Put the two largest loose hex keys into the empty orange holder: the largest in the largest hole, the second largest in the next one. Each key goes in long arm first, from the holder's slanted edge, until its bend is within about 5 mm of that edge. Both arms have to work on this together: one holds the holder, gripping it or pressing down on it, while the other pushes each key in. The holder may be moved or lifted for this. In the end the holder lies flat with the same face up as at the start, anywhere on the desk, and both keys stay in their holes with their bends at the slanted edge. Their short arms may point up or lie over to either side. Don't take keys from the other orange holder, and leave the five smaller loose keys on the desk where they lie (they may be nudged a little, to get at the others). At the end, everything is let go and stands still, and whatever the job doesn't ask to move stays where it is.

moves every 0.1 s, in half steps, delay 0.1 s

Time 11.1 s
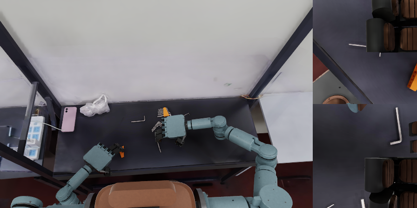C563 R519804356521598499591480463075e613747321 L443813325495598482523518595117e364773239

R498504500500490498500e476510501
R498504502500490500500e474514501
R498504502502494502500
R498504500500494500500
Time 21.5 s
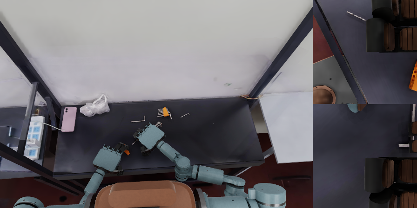C563 R487812350514598484535480408075e587775295 L453813326499598481499519598116e409772219

L492498506502512500500e418526536
L486502505502512506500
L492500504500510502500
L494498504502510500500
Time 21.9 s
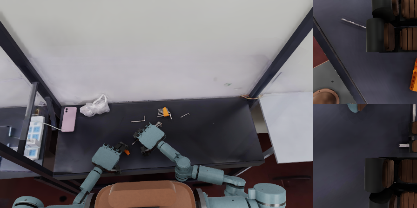C563 R487812350514598484535480408075e587775295 L452813327498598481507519598116e395777225

L494500504502506500500
L494500504500504500500
L496498502500506500500e456504528
L496498504500506502500e454502530
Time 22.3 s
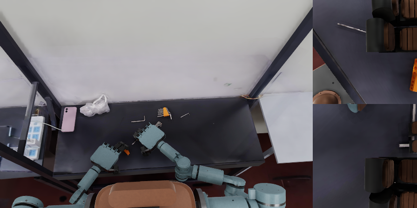C563 R487812350514598484535480408075e587775295 L451813327499598481513519597116e386778230

L494502504502506504500
L496500504502506500500
L496500502500506500500e465498524
L496498502500506500500e462496528
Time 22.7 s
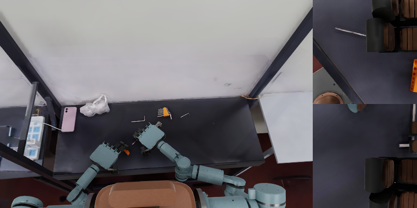C563 R487812350514598484535480408075e587775295 L450813328497598482516519597116e380778234

L494500504500506500500
L494500504500506502500
L496500504502506502500
L496500504502506500500
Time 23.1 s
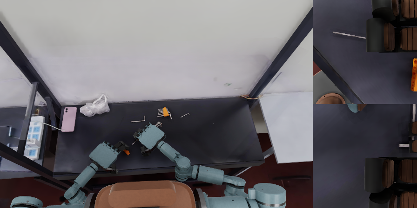C563 R487812350514598484535480408075e587775294 L449813329495598482521519596116e373777240

L496500502
hold
Le492498508
Le492498508
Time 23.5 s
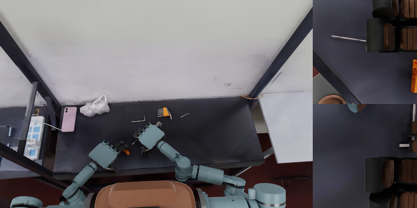C563 R487812350514598484535480408075e587775294 L449813329495598482523519596116e371777241

hold
hold
hold
R498500500500498500500 L496502498
R498502500 L494504498
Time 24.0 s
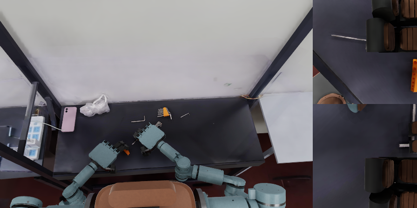C563 R487812350514598484535480408075e587775294 L449813329495598482523519596116e370777242

R498502500 L492506498500502500500
L494504498e486494505
R498502500 L494504498
L494504498
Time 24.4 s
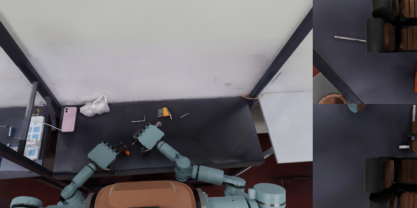C563 R486812350514598484536480409075e587775294 L448814328495598482524518595116e368776241

R498502500 L494504500500502500500
L494504500
L496502500
R500502500 L498502498
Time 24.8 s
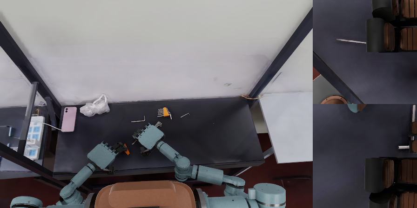C563 R486812350514598485536480409075e587775294 L446815328495598483525518595116e367775241

R500504500 L500504500
R500504500
R500504500 L500504500
R500504500
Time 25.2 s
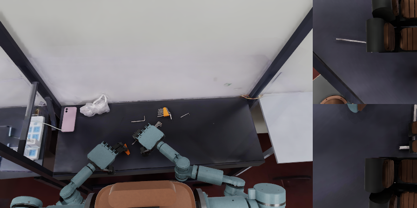C563 R486813350514598485536480409075e587775294 L447815328495598483525518595116e367775241

R498504500
R498504500 L500504500
R500504500 L500504500
R500504500 L500504500
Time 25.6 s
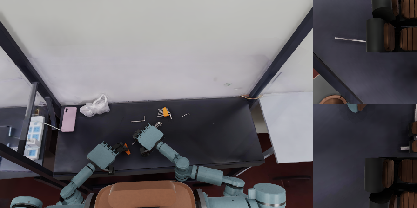C563 R486814350514598485536480409075e586775294 L447815328496598483525518595117e368776241

R500504500 L498504500
hold
hold
hold
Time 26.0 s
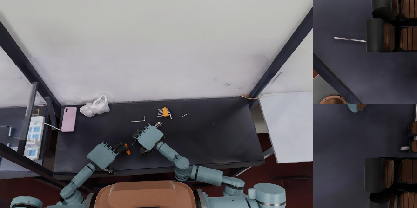C563 R486814350514598485536481409075e586775293 L447815328496598483525517595117e369776240

hold
L506502498498498500500
L512502499498496500500
L512500499500496500500
L512500497500496500500
L510502497500496500500
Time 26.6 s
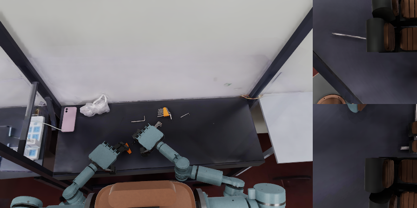C563 R486814350514598485536481409075e586775293 L449815328496598483523518596118e372777239

L510502499500496500500
L508502498
L506500498500498500500
L506500498500496500500
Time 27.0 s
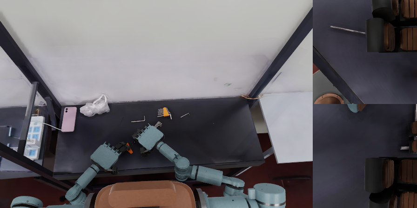C563 R486814350514598485536481409075e586775293 L451815328496598483520517596118e376778237

L506502498
L506502498
L506500500498498500500
L504500500
